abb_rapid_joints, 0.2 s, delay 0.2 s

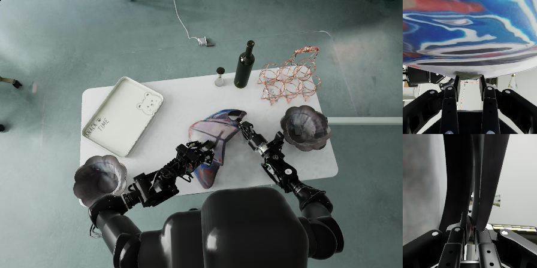R joints 17 -10 47 55 -54 6 22, 479 -148 66, 86 47 -20, 19 6 98, 10. L joints -28 21 -23 -100 124 -14 18, 363 1 110, 58 -65 -48, 70 70 -10, 33. Camera 74 49 1166, 31 -1 -95, -8 -100 -1
T_ROB_R: MoveAbsJ [17.4,-10.0,46.8,55.4,-54.3,6.5,21.8], vmax, fine, tool0;
T_ROB_R: g_MoveTo 9.7;
T_ROB_L: MoveAbsJ [-27.7,20.7,-23.5,-99.5,123.8,-13.5,18.2], vmax, fine, tool0;
T_ROB_L: g_MoveTo 32.8;

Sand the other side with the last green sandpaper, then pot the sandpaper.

T_ROB_R: MoveAbsJ [17.2,-10.1,46.5,55.3,-54.3,6.4,20.8], vmax, fine, tool0;
T_ROB_R: g_MoveTo 0.0;
T_ROB_L: MoveAbsJ [-26.5,22.7,-25.5,-96.4,121.5,-10.2,14.4], vmax, fine, tool0;
T_ROB_L: g_MoveTo 0.0;
